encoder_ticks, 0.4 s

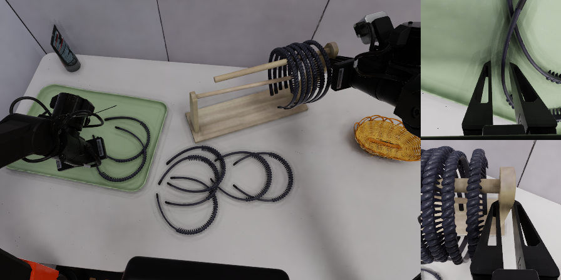R joints 8 109 -95 15 15 -8, 501 -218 215, 78 36 -51, 42 -91 0, 11. L joints -6 99 -57 32 6 -28, 294 317 22, 21 6 -98, 39 -92 3, 17. Camera 67 -3 657, 44 5 -89, 11 -99 0
2136,3293,970,2215,2213,1957,11,1974,3174,1401,2415,2114,1731,17

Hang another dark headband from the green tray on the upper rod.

2136,3293,970,2215,2213,1957,0,1972,3174,1406,2408,2115,1729,0
